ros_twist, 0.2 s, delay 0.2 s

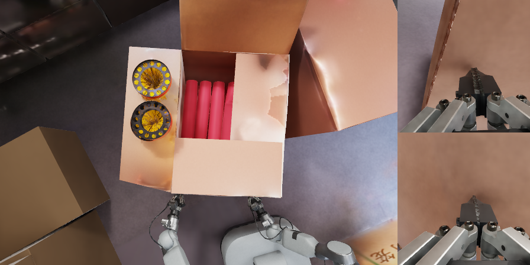R 423 34 391, 92 23 -31, 33 -89 32, 0. L 537 415 465, 78 -42 -47, -25 -89 38, 0. Camera 723 268 1794, 8 -2 -100, -24 -97 0

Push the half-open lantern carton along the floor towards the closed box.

right_twist: {linear: {x: -0.019, y: 0.011, z: -0.007}, angular: {x: 0.00, y: 0.00, z: 0.00}}
right_gripper: {position: 0.000}
left_twist: {linear: {x: -0.021, y: 0.012, z: -0.018}, angular: {x: 0.00, y: 0.00, z: 0.00}}
left_gripper: {position: 0.000}
